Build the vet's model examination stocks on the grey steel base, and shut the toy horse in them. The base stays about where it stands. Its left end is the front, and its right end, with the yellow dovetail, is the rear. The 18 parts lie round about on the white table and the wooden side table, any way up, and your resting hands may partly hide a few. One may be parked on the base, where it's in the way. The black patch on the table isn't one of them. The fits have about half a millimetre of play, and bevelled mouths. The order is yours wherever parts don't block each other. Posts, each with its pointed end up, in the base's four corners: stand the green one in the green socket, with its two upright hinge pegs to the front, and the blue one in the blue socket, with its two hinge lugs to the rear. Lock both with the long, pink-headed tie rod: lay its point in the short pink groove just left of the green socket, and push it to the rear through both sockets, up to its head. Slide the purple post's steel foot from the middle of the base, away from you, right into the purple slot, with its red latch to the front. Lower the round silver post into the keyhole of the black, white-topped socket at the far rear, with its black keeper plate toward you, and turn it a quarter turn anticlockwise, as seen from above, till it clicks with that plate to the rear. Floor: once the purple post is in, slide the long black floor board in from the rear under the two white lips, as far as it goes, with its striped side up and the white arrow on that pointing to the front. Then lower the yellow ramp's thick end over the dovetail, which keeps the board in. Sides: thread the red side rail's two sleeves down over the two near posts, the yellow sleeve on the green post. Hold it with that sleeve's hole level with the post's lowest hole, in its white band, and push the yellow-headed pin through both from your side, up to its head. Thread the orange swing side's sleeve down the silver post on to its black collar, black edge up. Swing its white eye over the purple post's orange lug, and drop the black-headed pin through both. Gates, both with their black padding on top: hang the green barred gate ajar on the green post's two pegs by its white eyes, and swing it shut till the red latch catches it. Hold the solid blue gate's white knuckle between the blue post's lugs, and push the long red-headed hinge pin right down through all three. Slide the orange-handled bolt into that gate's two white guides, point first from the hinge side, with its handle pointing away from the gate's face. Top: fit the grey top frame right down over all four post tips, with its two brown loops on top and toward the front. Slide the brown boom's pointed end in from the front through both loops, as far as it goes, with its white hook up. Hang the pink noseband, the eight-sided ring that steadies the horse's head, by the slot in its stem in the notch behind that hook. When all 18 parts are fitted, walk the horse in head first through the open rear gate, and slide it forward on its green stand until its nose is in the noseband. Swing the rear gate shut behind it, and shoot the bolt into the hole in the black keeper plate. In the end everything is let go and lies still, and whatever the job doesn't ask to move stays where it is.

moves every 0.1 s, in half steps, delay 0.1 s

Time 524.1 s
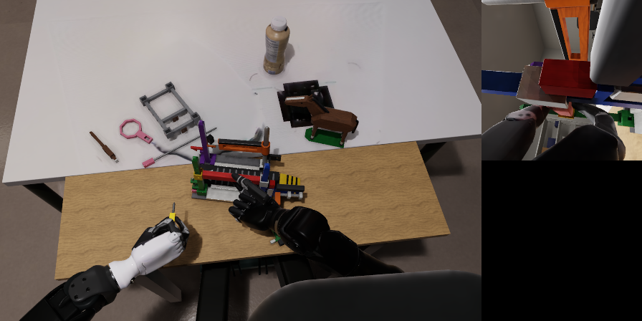C563 R493688331431481570490598517022e574694269 L464688307506538592600496495010e394666226

L540496527508514499493e508500551
L530494528506510500493
L522496532506506500493
L518498527504504500493
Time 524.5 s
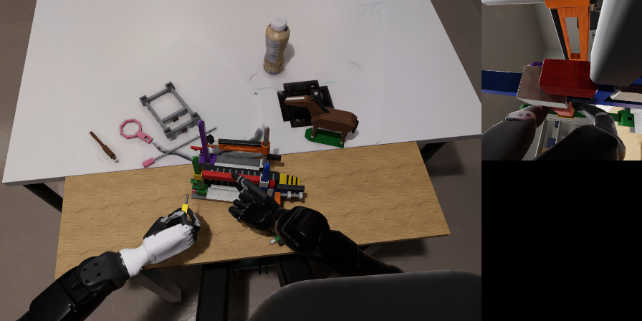C563 R493688331431481570490598517022e574694269 L469688312512534593599497489010e396666233

L514500521e506494531
L513500517502504500493e502488528
L509498517
L507498517
